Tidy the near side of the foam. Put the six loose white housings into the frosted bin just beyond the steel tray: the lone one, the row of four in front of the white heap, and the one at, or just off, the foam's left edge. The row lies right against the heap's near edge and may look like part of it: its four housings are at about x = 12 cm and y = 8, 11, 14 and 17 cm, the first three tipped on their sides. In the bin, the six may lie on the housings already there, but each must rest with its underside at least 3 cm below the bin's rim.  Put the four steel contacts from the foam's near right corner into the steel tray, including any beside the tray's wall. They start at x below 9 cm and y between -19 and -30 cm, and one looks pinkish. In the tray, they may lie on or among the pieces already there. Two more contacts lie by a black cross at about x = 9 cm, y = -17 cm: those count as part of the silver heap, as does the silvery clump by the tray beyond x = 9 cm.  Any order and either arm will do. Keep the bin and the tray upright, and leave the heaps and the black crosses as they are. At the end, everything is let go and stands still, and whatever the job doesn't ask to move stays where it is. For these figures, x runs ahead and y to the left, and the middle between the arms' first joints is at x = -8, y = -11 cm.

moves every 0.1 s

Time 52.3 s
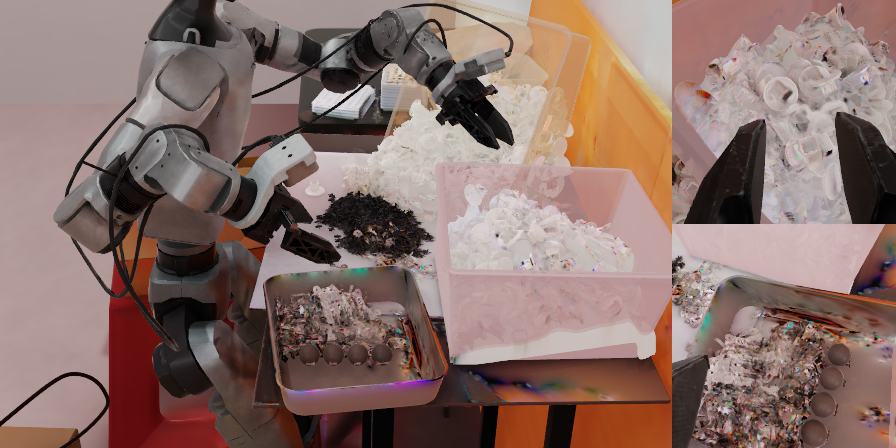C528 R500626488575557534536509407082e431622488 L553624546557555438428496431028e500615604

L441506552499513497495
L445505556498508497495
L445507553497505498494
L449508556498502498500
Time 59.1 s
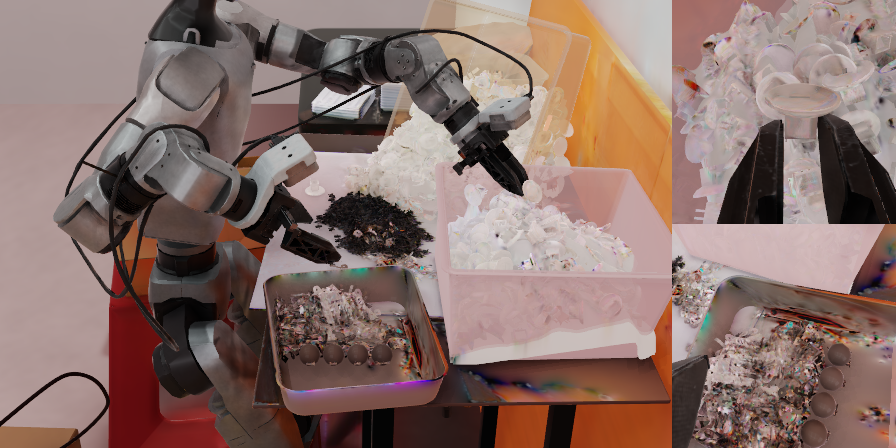C528 R500626488575557534536509407082e431622488 L562636533563568462440512421012e504608583

L511504494504497495490
L509504494502498495490
L508503495502499495490
L508503495501501495490
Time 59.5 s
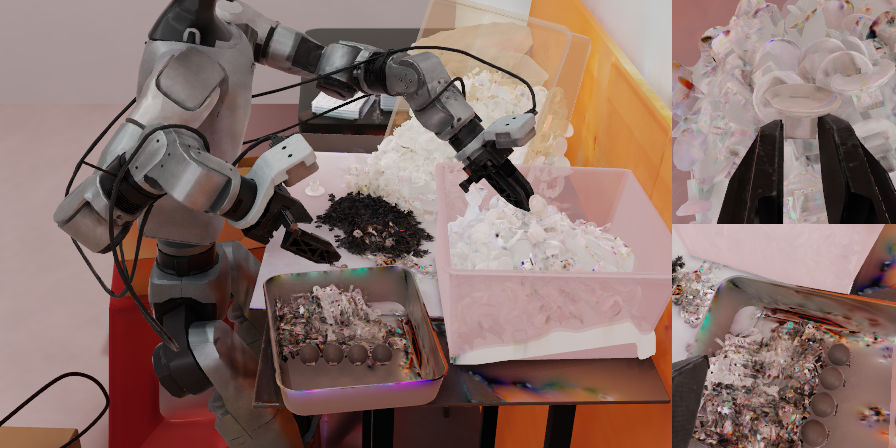C528 R500626488575557534536509407082e431622488 L564640532565568465442514419012e503609579

L506500497502501496490
L504495497502501496490
L502492496502501497514
L502491496501501497512
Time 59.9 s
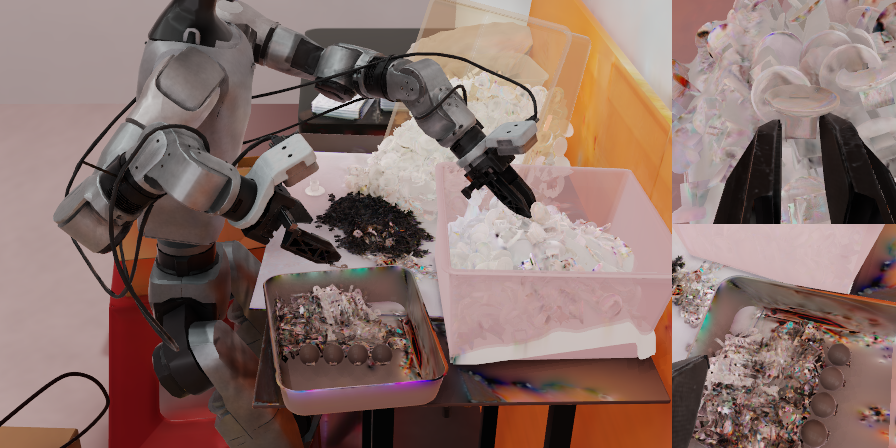C528 R500626488575557534536509407082e431622488 L565642532565568466443514419019e503609578

L502490496501501497509
L503488496501502496500
L502491497501501497500
L501495498
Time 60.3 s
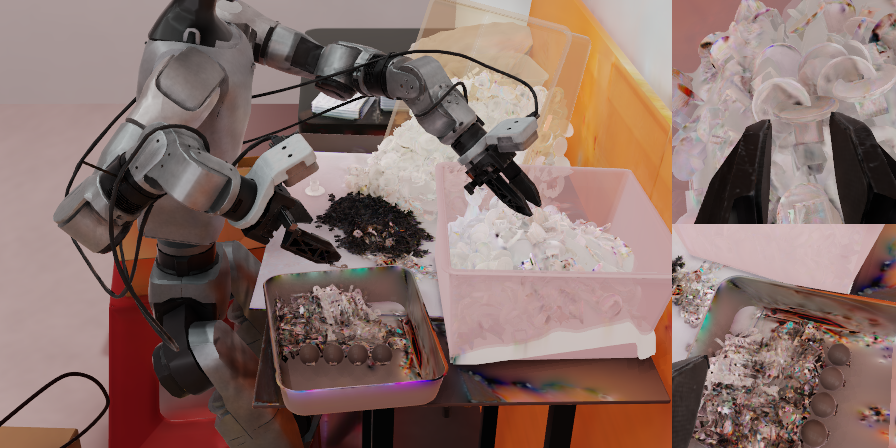C528 R500626488575557534536509407082e431622488 L565640531566567466442516420023e503608578

L501497499
hold
hold
hold
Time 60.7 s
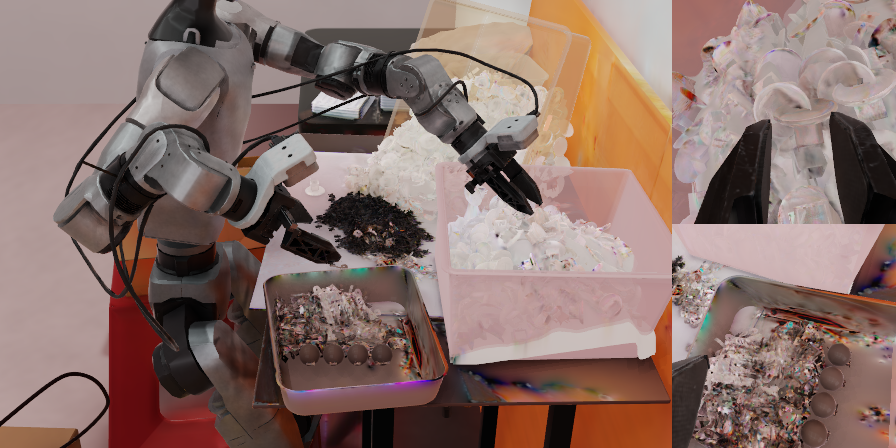C528 R500626488575557534536509407082e431622488 L566640531567566466442517420023e503608578

hold
L497488502
L494477504499501500500
L485463513490506502500
L480456525482509504500
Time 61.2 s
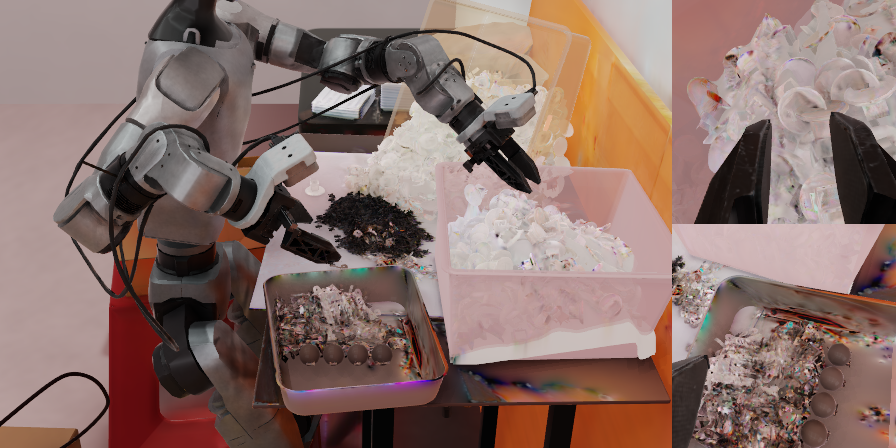C528 R500626488575557534536509407082e431622488 L565632537567564463442514420023e504608586

L470460539478512505500
L459467541476514505500
L446483542480513503500
L439494542486510502500
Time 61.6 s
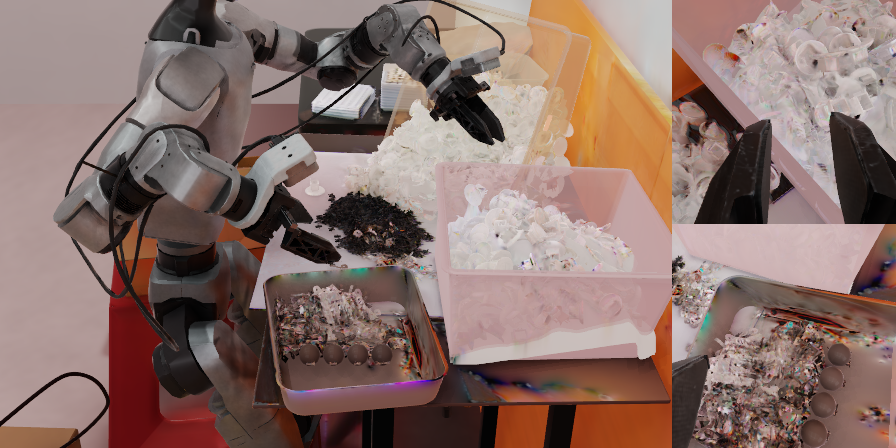C528 R500626488575557534536509407082e431622488 L552626555558557442434493426023e498616609

L436501543491507500506
L438505546494505499506
L440510548496501500506
L442512548498498501500
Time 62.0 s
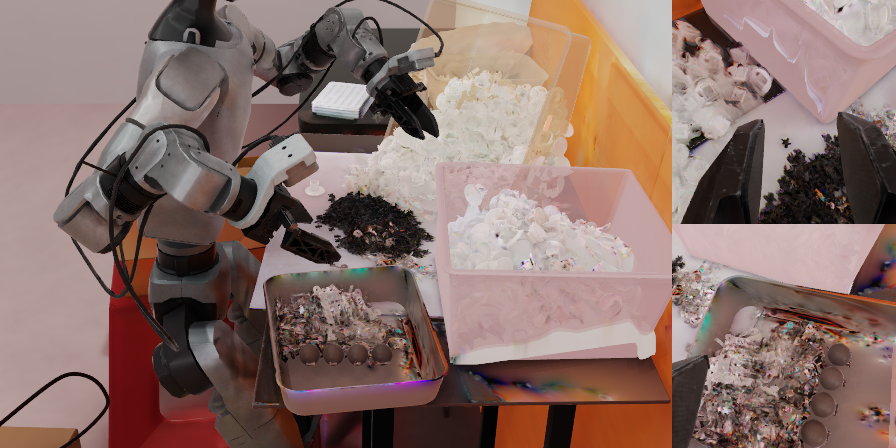C528 R500626488575557534536509407082e431622488 L531632574555557440433487427030e478624627

L450514547500490502500
L457518548503485503500
L463523548507479505500
L469527551511475507500
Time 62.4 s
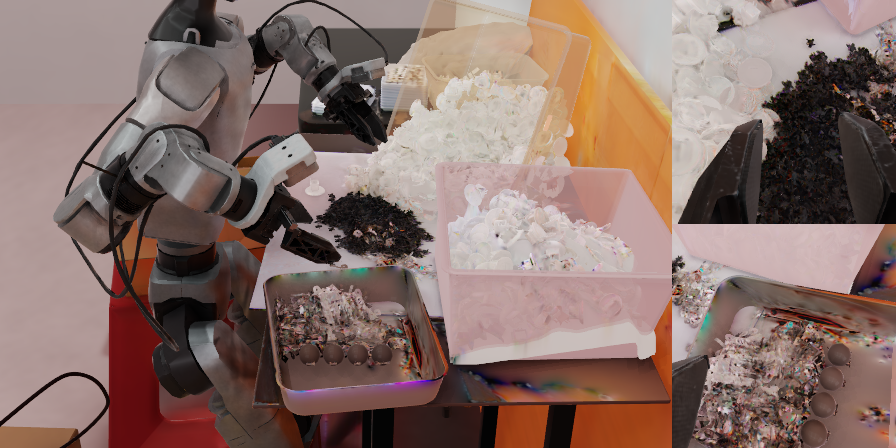C528 R500626488575557534536509407082e431622488 L514642591561565455450487414031e453626632

L469529552512474509500
L466532552511474511500
L469528548510477509500
L473524545511480508500
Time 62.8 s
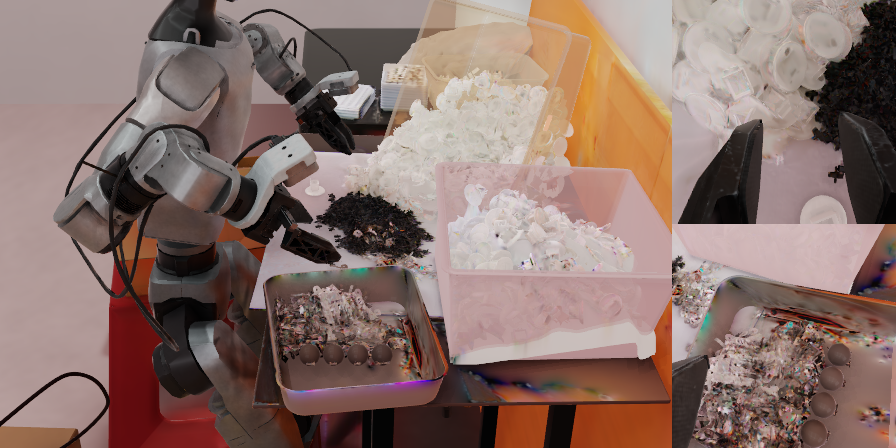C528 R500626488575557534536509407082e431622488 L504653606563575481479493402031e437627629

L479517534509486506500e474490494
L483514525506490505500e480488497
L490507514503495503500
L493505506501498503500
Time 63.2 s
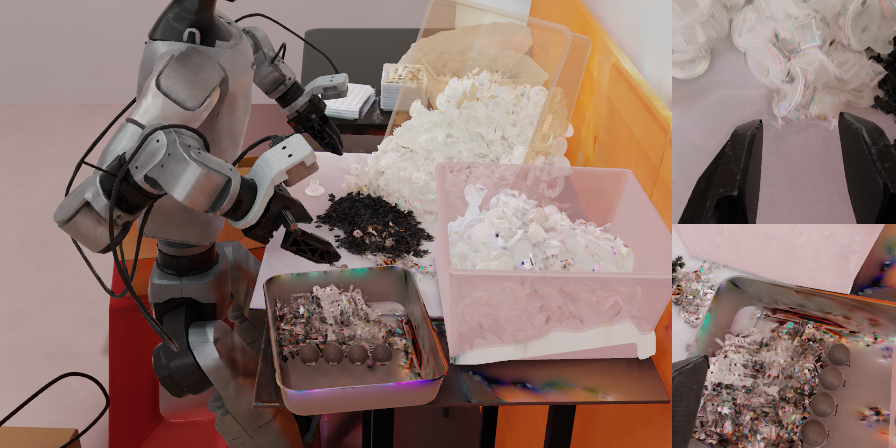C528 R500626488575557534536509407082e431622488 L501656613562578493490499400031e431625627

L493505503501499503500
L492505502500499503500
L493504502500499503500
L493504501500500504500
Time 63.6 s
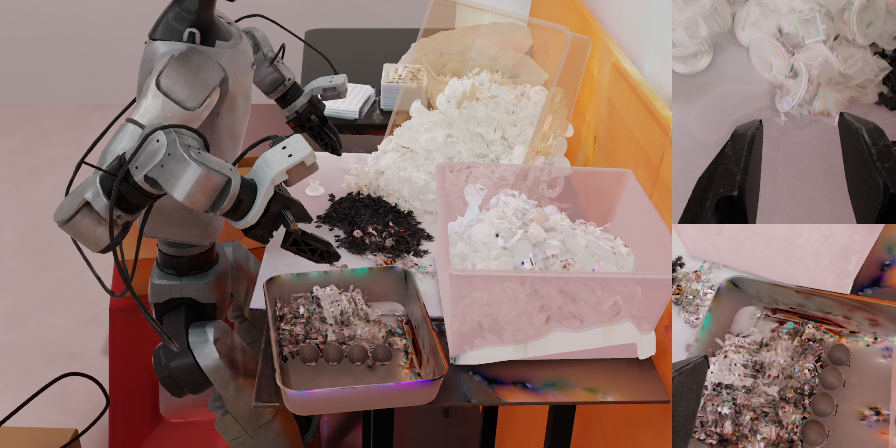C528 R500626488575557534536509407082e431622488 L500656614562578494491499400031e431625627

L495503501
L496503500
L497501501
hold
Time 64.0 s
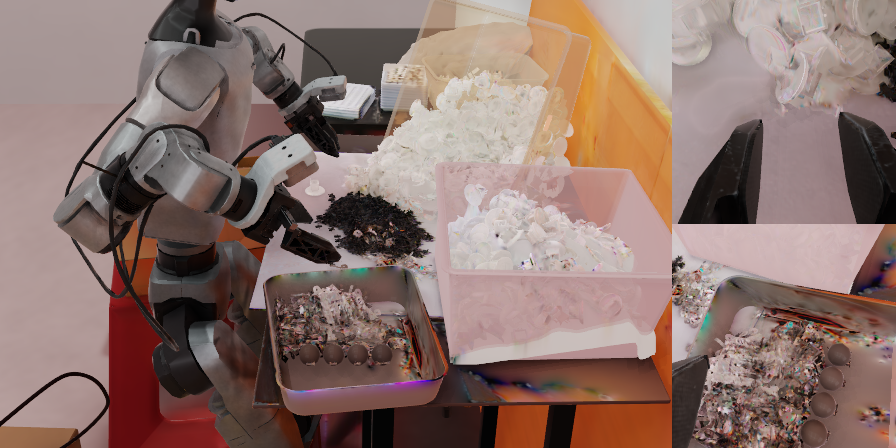C528 R500626488575557534536509407082e431622488 L499657614560580494491499400031e431624627

hold
hold
hold
L504503500500506500500
L507505500500512500500
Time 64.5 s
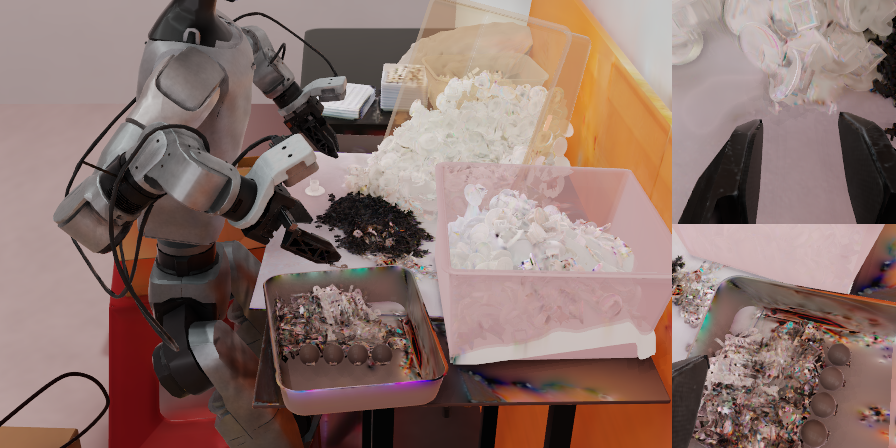C528 R500626488575557534536509407082e431622488 L499657613559580490486497401031e431623628

L511509503502515499500
L512511501501517499500
L513516499501513499500
L514519498501508499500
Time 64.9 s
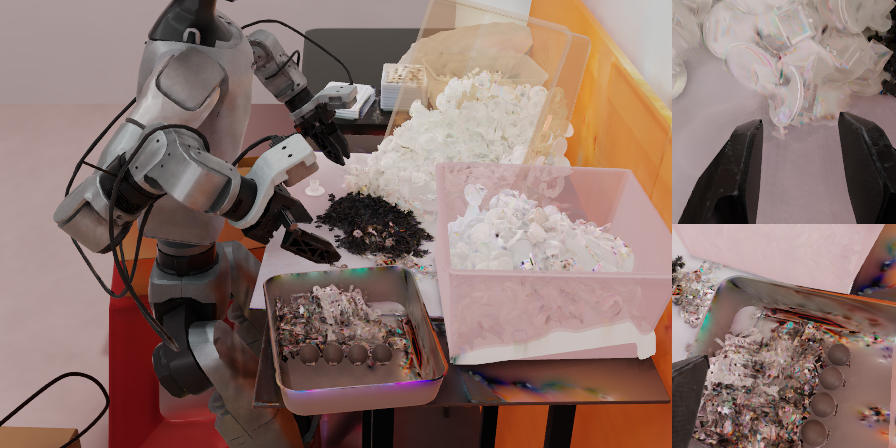C528 R500626488575557534536509407082e431622488 L503661613557580480470498405031e434621631

L512518497501503499500
L509516498
L506509499
L503505500
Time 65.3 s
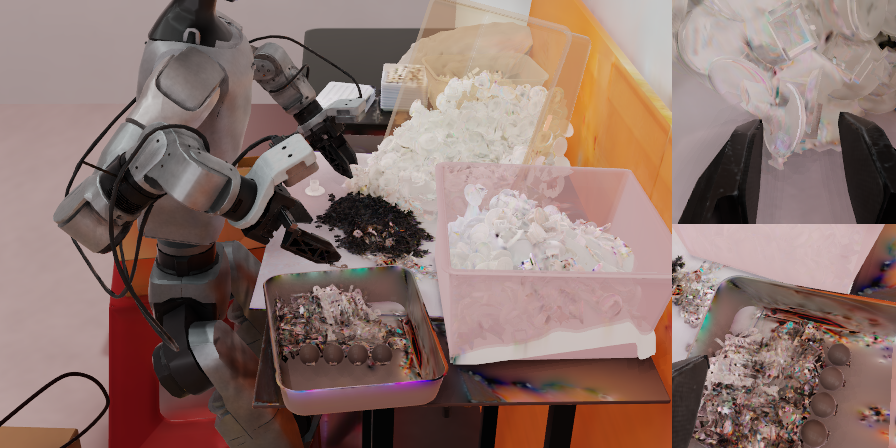C528 R500626488575557534536509407082e431622488 L506666612556580479468497405031e437623631

L501501501501501499468
L502499501501501499468
L502499501501500499479
L502499501501500499479
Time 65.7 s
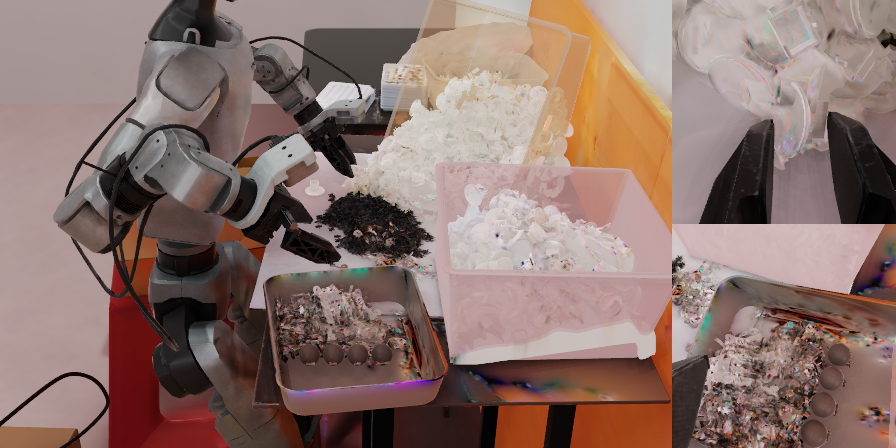C528 R500626488575557534536509407082e431622488 L506666612556580479468498405021e437623631

L501500501501500499479
L501500500
hold
hold
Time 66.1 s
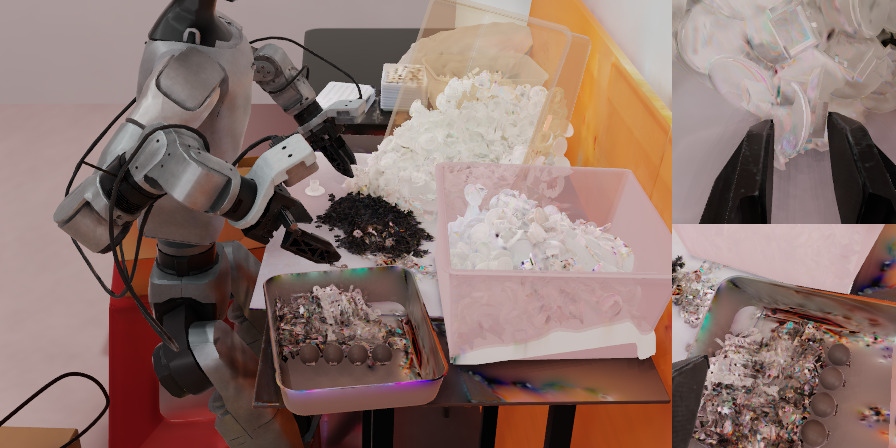C528 R500626488575557534536509407082e431622488 L506666612556580479467498406021e437623631

hold
L500487501
L498474501
L505462490497506497490
L513458479494512495490
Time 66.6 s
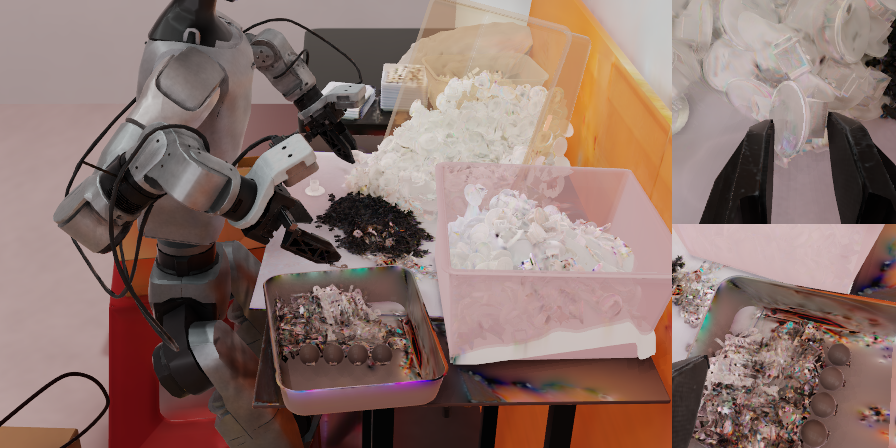C528 R500626488575557534536509407082e431622488 L507658612558578477464499407021e440621633

L525459464491519492490
L532460454488523491490
L535463447488523492490
L534466446488522494490
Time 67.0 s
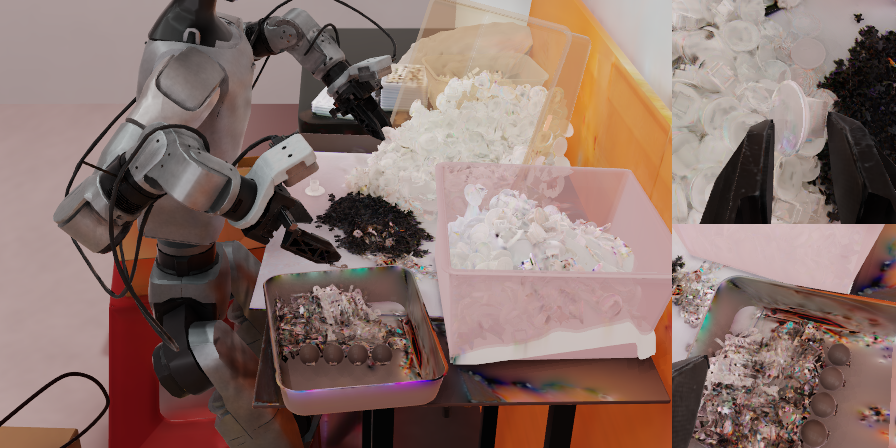C528 R500626488575557534536509407082e431622488 L521641596559566453440497420021e456620636

L535470444491517497490
L539473444494512499490
L541479443497506503490
L544481445500502504490
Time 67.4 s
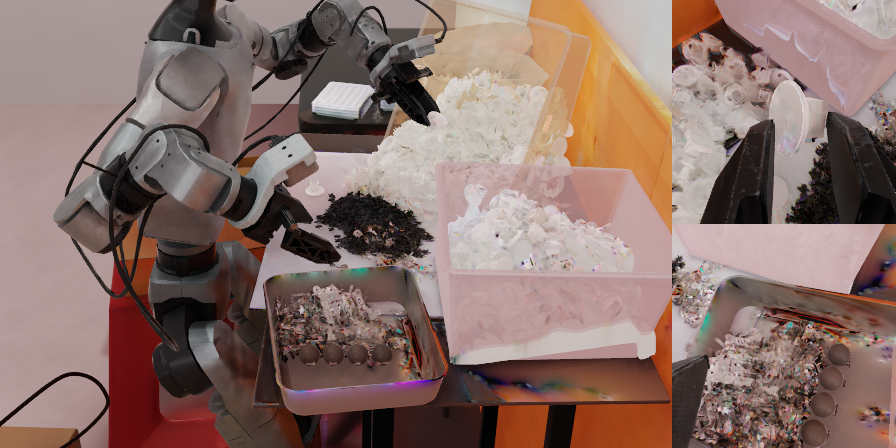C528 R500626488575557534536509407082e431622488 L537627575556557439428496431020e481618628

L546484448504499505490
L548483450505496504490
L544492457509491503490
L541499464511487501490
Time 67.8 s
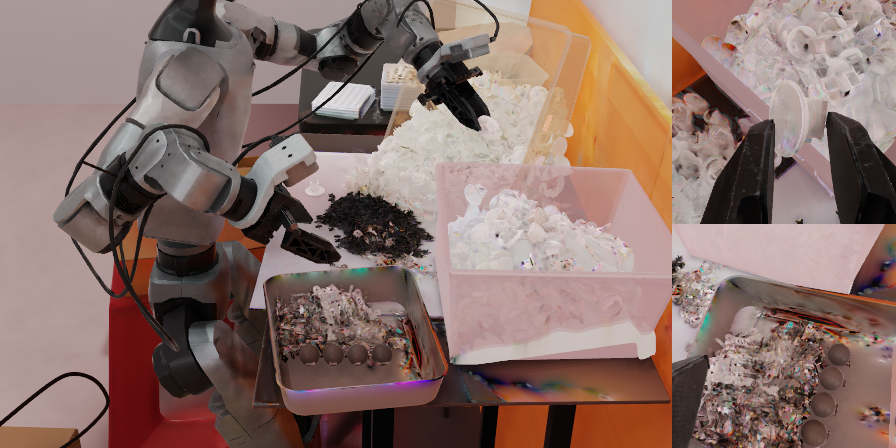C528 R500626488575557534536509407082e431622488 L552622555555562444430497428020e501611608

L532508468514484500490
L528513473517481498490
L521516476517481497490
L519516482517480496490
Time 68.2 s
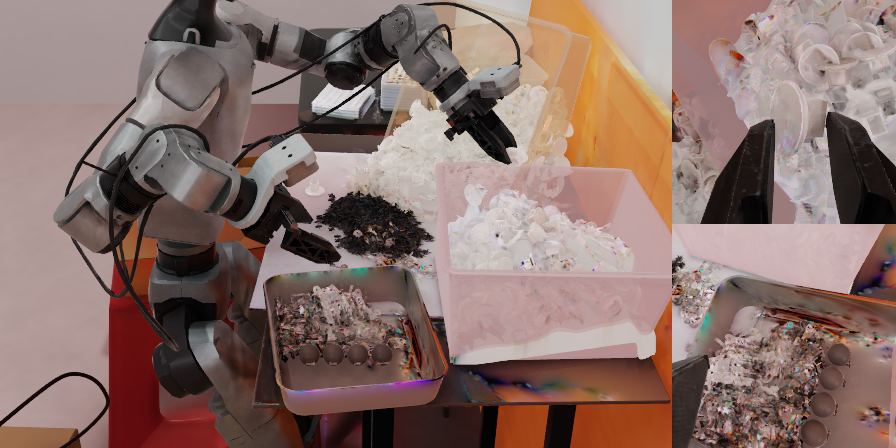C528 R500626488575557534536509407082e431622488 L559629543563571468445512417020e505608589

L516513489513485496490
L513509493509489496490
L512507498506493496490
L510507496504497496490
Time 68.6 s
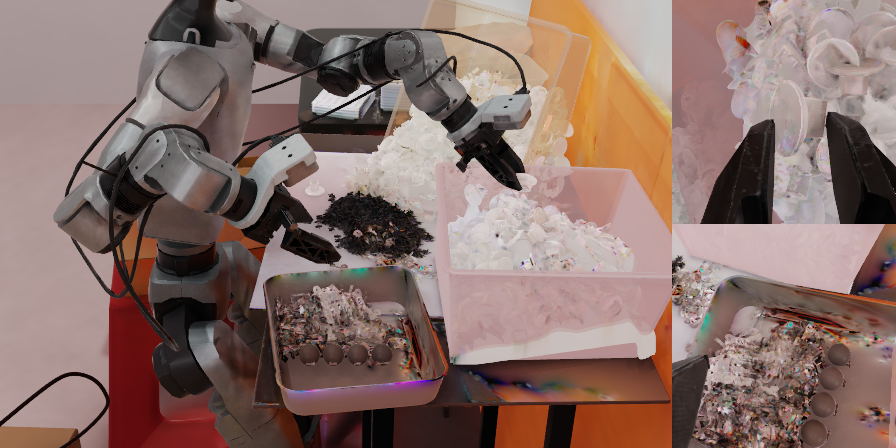C528 R500626488575557534536509407082e431622488 L562636540566573484456520412020e503607579

L509505496502499496490
L508504495502500496490
L506499495501501496490
L504496497501501496490
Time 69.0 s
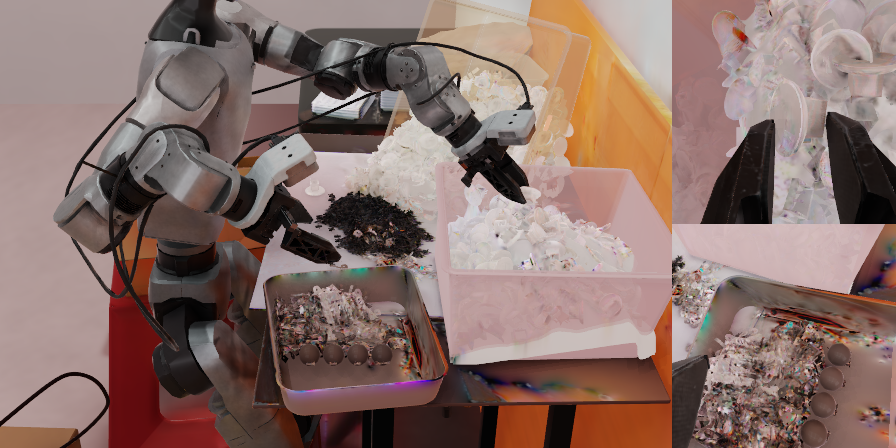C528 R500626488575557534536509407082e431622488 L564640540567573486458522412020e503607577

L503491496500501496514
L503490497501501497513
L503489497501501497510
L503489496501502497500
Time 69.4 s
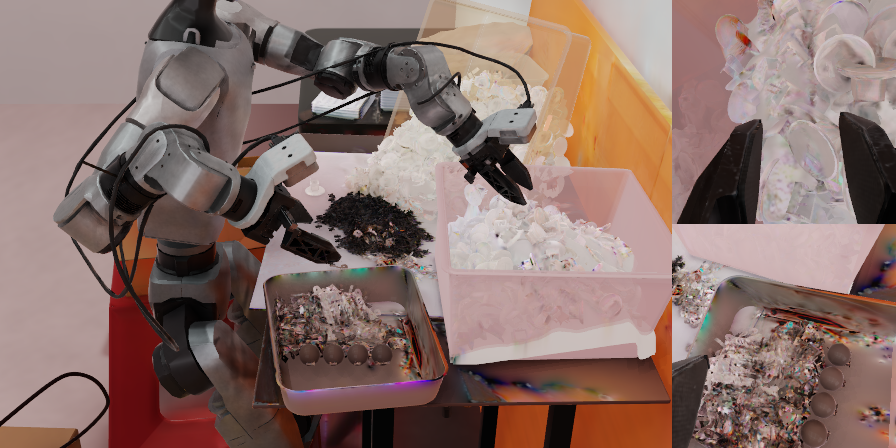C528 R500626488575557534536509407082e431622488 L565640540567573486458522412032e503607577

L501493495500502497500
L501495497
L501496498
hold
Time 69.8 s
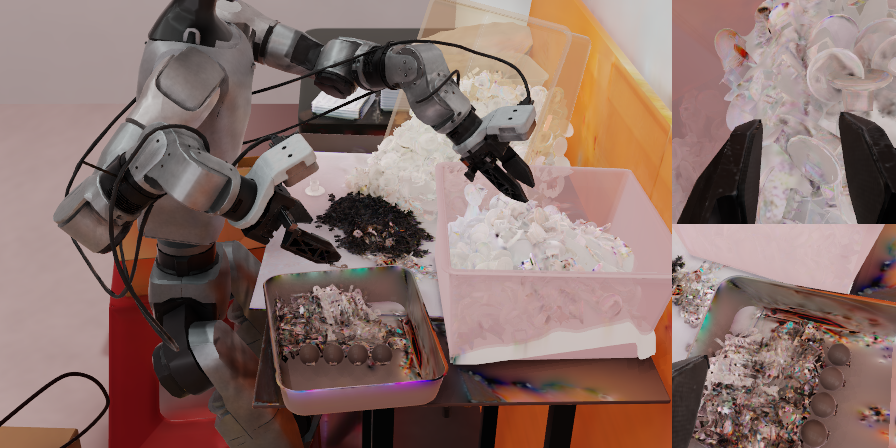C528 R500626488575557534536509407082e431622488 L565638538569571485457523413032e503607577

hold
hold
hold
L497488502
L493476503499501500500
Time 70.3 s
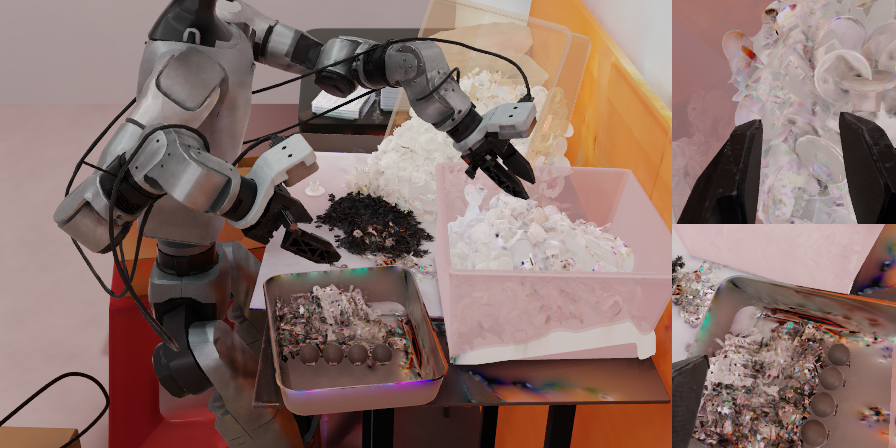C528 R500626488575557534536509407082e431622488 L565636540570570487458525413032e503607579

L487467511490508501500
L483464518482515501500
L474466528474522501500
L464469530470526501500
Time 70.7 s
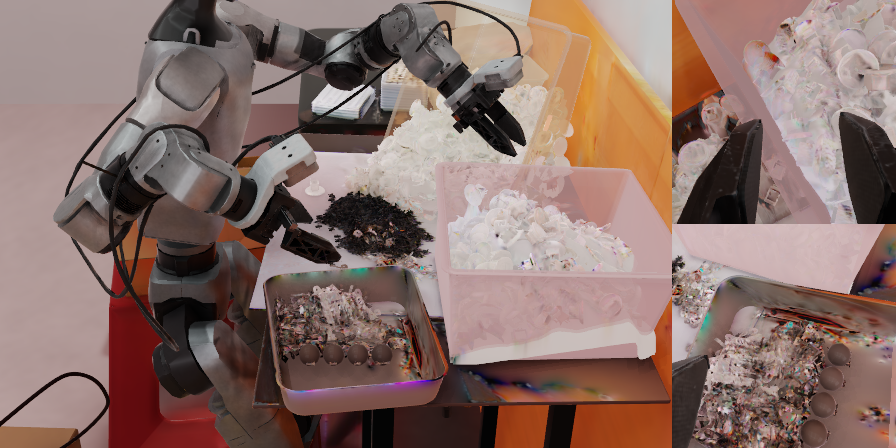C528 R500626488575557534536509407082e431622488 L561626552566566464446507416032e503611596

L451481535474522500500
L439492532479519499500
L433503535486513499500
L434503538491509497500
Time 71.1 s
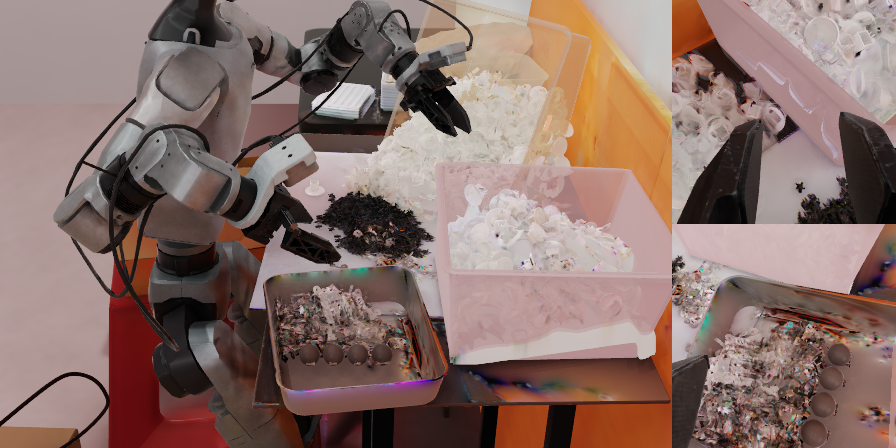C528 R500626488575557534536509407082e431622488 L541628568556558441433490426032e489621620

L434508536495511498500e432507550
L438512540499512498500e423496546
L444515537504518498500
L452517538509521497500
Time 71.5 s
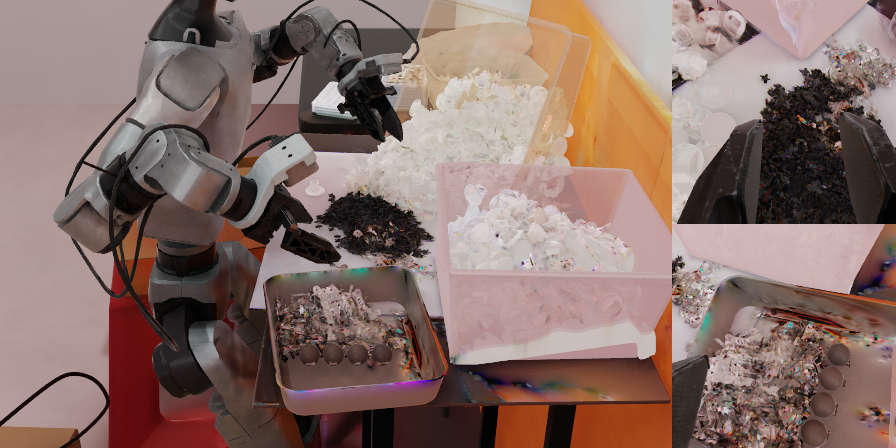C528 R500626488575557534536509407082e431622488 L518638582543561433422487438032e463621635

L457520539515525497500
L458524540517527497500
L459526542518527498500
L459528544519526498500
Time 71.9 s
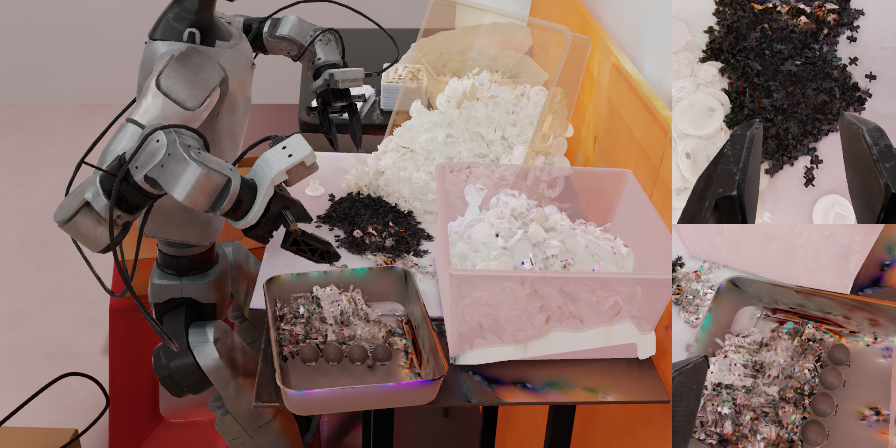C528 R500626488575557534536509407082e431622488 L503646594524571434408494460032e449614638

L463525541518523499500
L467522536515520500500
L476515527511514500500
L482511521508509500500
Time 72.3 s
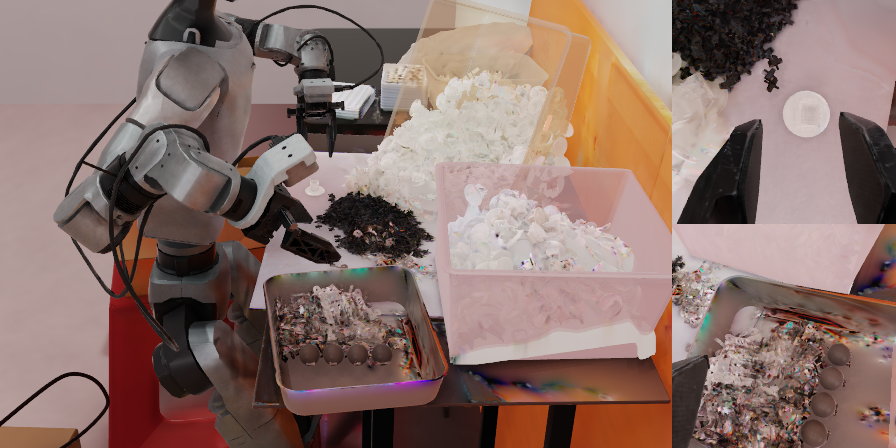C528 R500626488575557534536509407082e431622488 L491655606508583444401500486032e442612637

L490505512504504500500
L495502508
L498500505
L498500504
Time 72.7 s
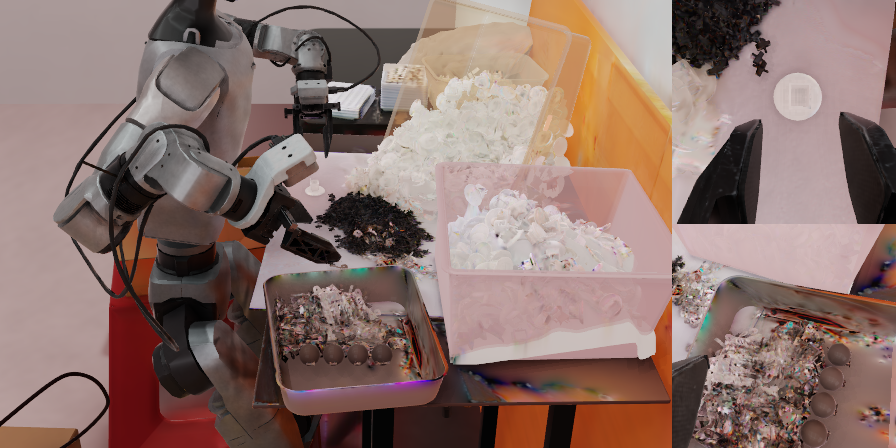C528 R500626488575557534536509407082e431622488 L489655607506584446401501490032e441612637

L498500504
L498500503
L499500503
hold
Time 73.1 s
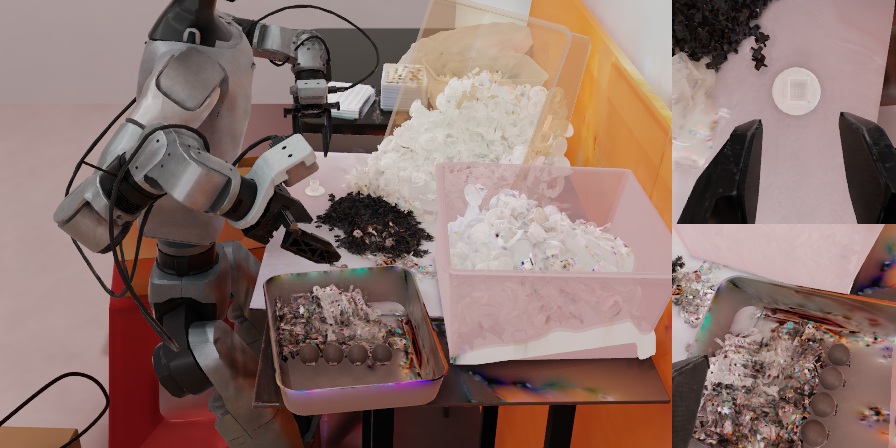C528 R500626488575557534536509407082e431622488 L489656608506584446401500489032e441611637

hold
hold
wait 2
L500507495
L500515491
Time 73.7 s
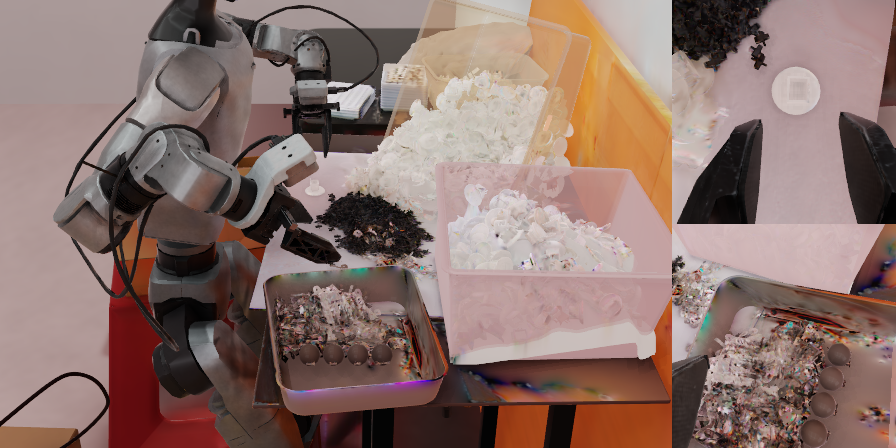C528 R500626488575557534536509407082e431622488 L489656607506584446401500488032e441612637

L500522488
L499525488
L498523489
L497520491
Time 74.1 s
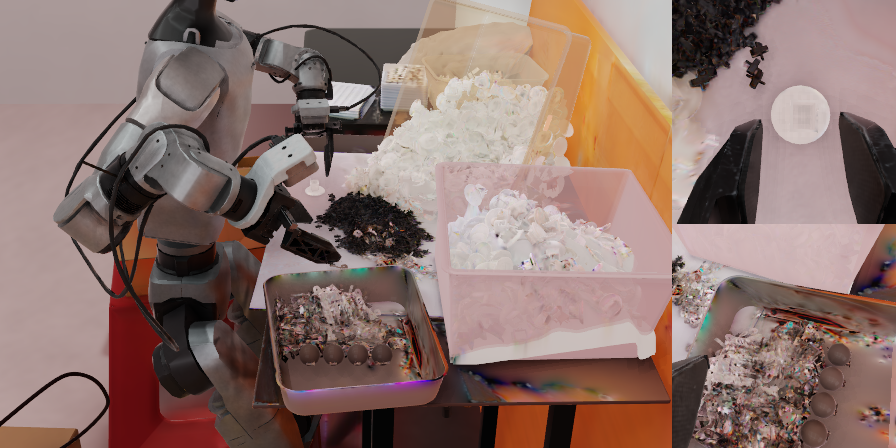C528 R500626488575557534536509407082e431622488 L490663603506584445401500488032e443614637

L498513495
L498507498
L499504499501500501468
L499502499501500500468
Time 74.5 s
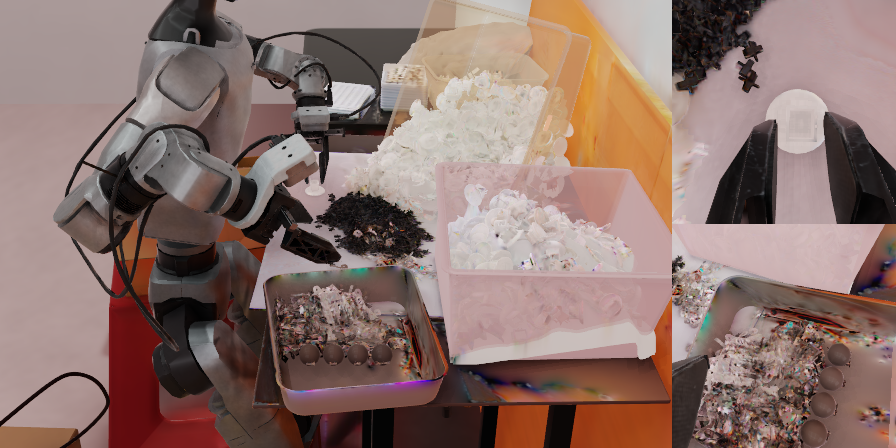C528 R500626488575557534536509407082e431622488 L490665603506584446401499488015e443616636

L499502499501500500482
L499501499500501500488
L499501499500500500488
L499501499500500500488
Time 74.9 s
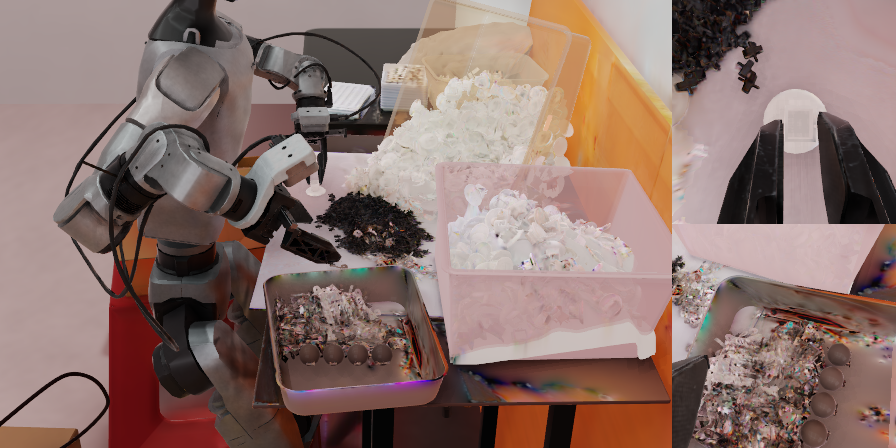C528 R500626488575557534536509407082e431622488 L490665602506584446401499488012e443616636

hold
hold
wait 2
L500488502
L500475503
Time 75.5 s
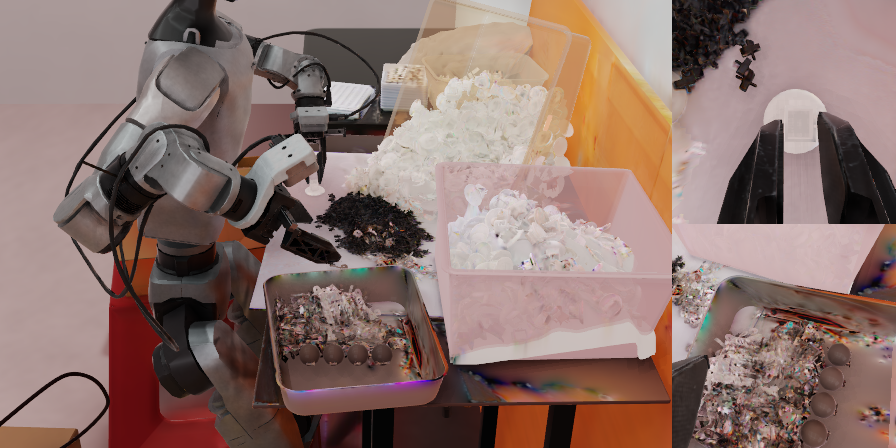C528 R500626488575557534536509407082e431622488 L489664603506585447401499488012e443615637

L512463498496493499490
L525458489491487496490
L540460480486479495490
L551462474483473495490
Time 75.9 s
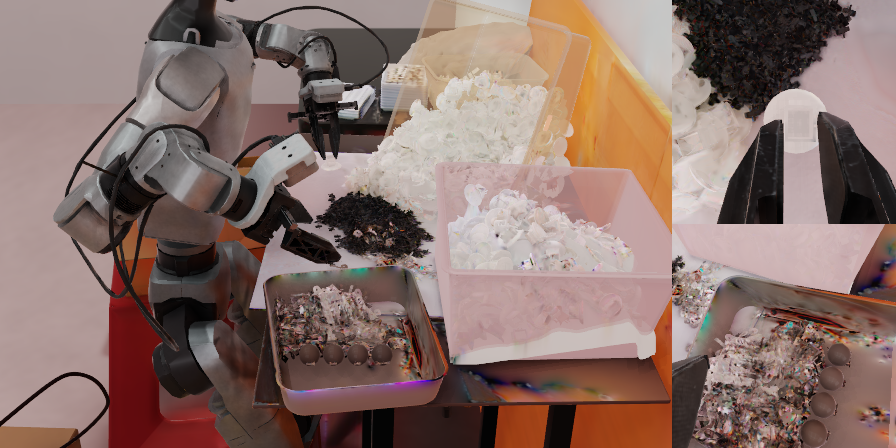C528 R500626488575557534536509407082e431622488 L499651599520578441404502471012e446614637

L556465470482471497490
L553469469482472500490
L552471465484476501490
L549474461486479503490e565527477
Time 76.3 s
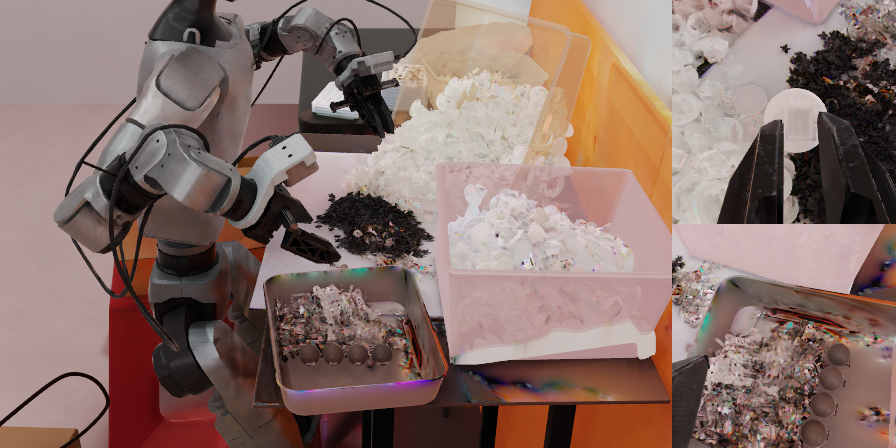C528 R500626488575557534536509407082e431622488 L521637587546561436419500442012e463620634

L544477452491484505490e577524462
L540482448496487507490
L534485443501492508490
L532485439502494507490
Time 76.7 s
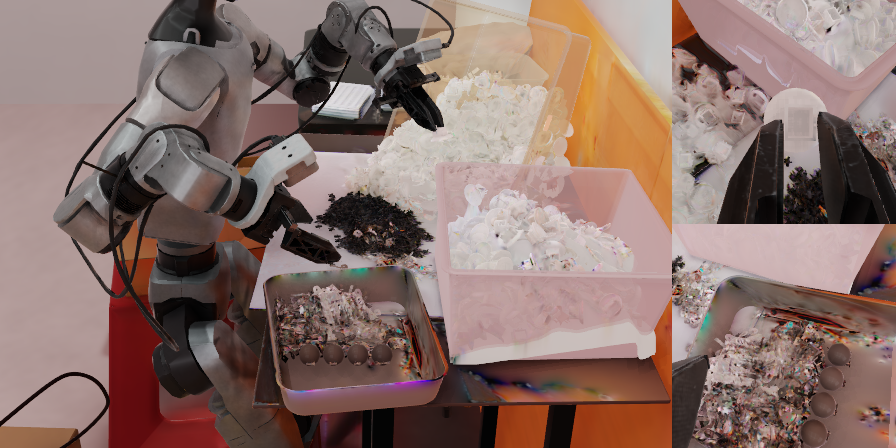C528 R500626488575557534536509407082e431622488 L537626566554557438428492431012e490625615

L531486439504495507490
L530486436503496507490
L528494444503492507490
L527503453503487508490e514475459
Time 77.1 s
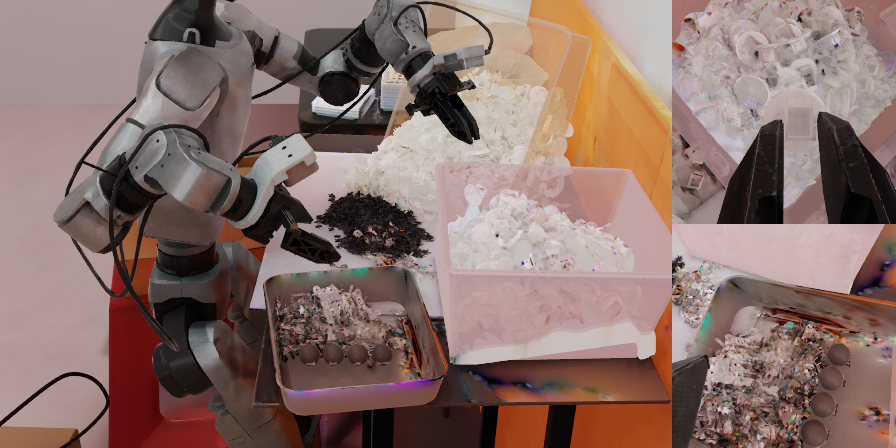C528 R500626488575557534536509407082e431622488 L547623544552563443433488427012e502617595

L524513464504482510490e507481463
L521517468503480511490
L513520469502482511490
L515519477503481509490
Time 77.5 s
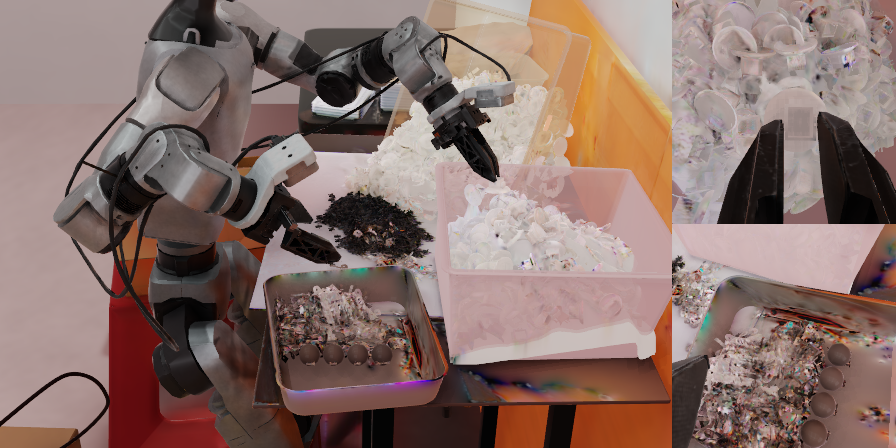C528 R500626488575557534536509407082e431622488 L553631532552574457453482413012e503612582

L514514487503486505490
L512511491502490502490
L510508494501495499490
L508507492500497498490
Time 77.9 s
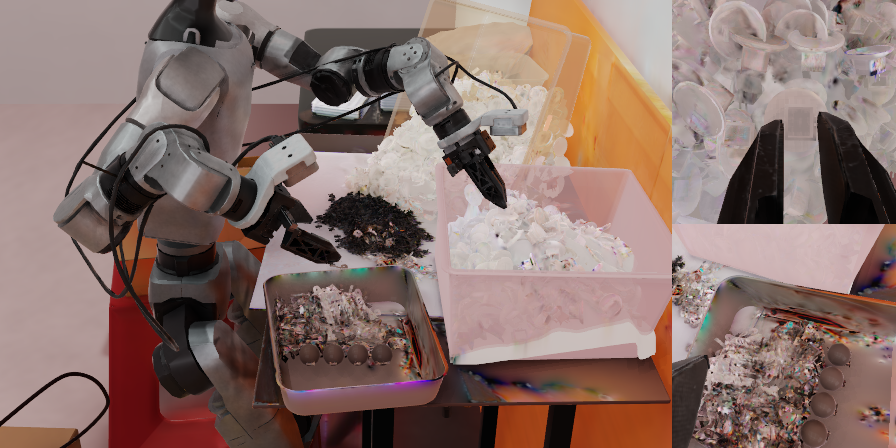C528 R500626488575557534536509407082e431622488 L556639529551578465466481408012e502610576

L507505492500499497490
L507504493500500496490
L506497495501501495490
L505492496501501495490
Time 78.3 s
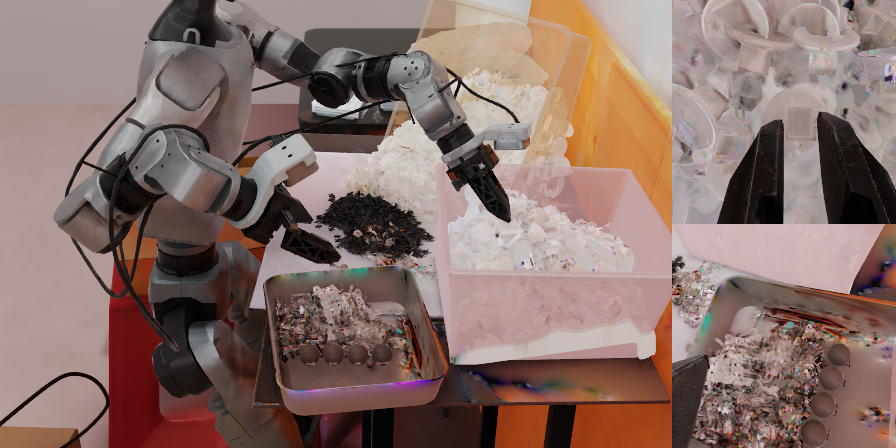C528 R500626488575557534536509407082e431622488 L557642528552578465468480407012e501610575

L502492496501502497514
L502492496501502497512
L501492496501502497509
L502489495500502496500
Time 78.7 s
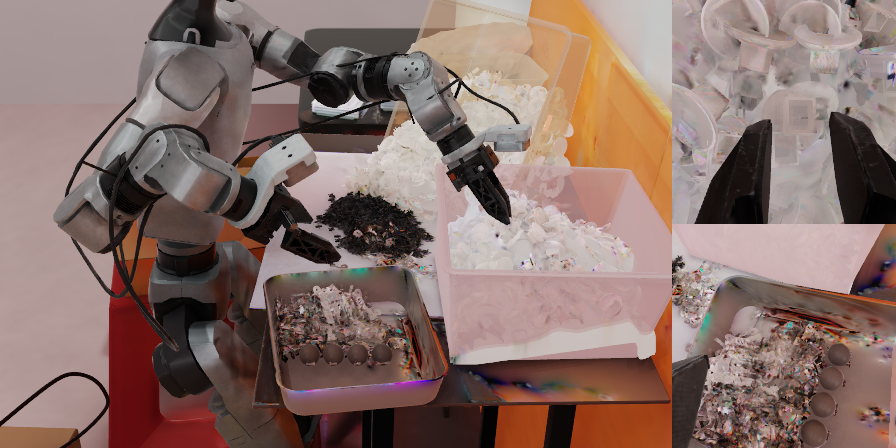C528 R500626488575557534536509407082e431622488 L557643528552578466467481407023e501610575

L502491496500501497500
L501493498
L501497499
hold
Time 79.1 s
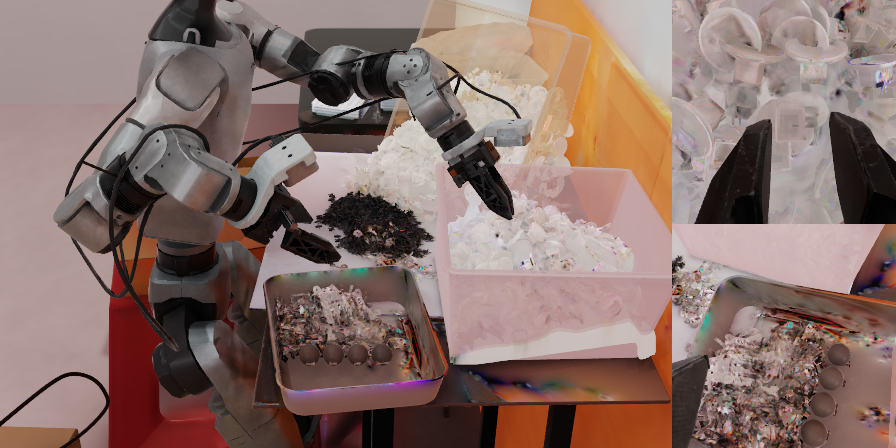C528 R500626488575557534536509407082e431622488 L557641528554577466466482408023e501609575

hold
hold
L498488502
L495477503
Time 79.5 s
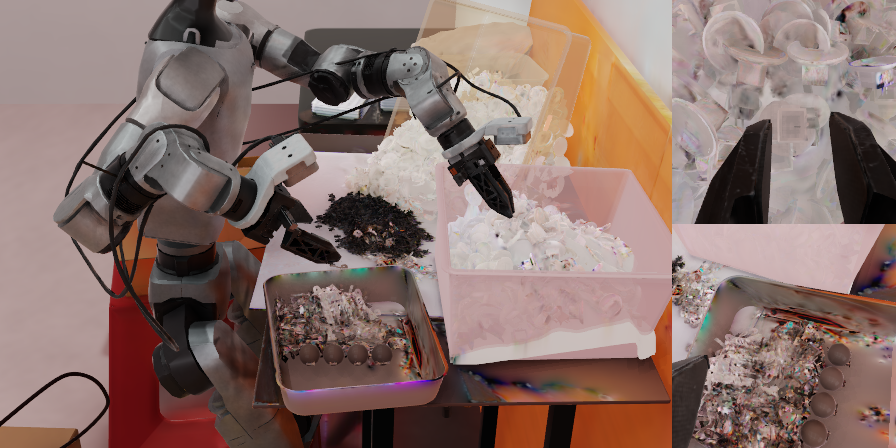C528 R500626488575557534536509407082e431622488 L558640528554577466466483407023e502609575

L489463513495505496500
L484456521490510491500
L478455535487516485500
L471456539486520482500
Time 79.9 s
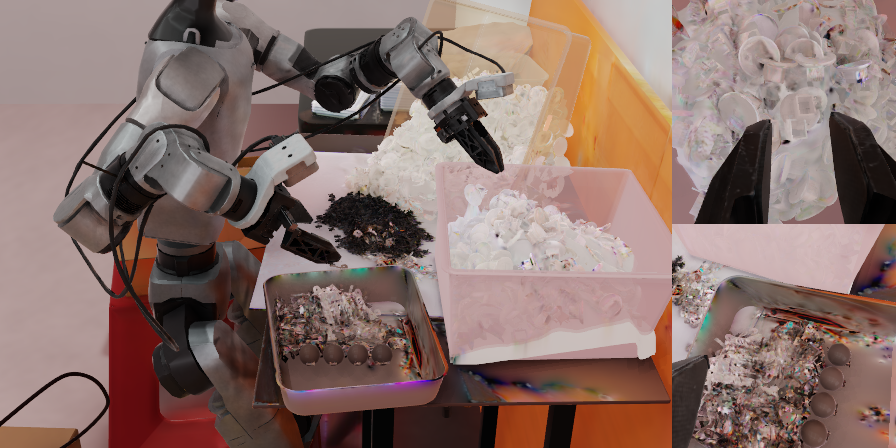C528 R500626488575557534536509407082e431622488 L553627539558567454455479413023e502617587

L464472550491519484514
L458483553496519487514
L454497555502517490519e478515560
L453503556504516492512e469507568
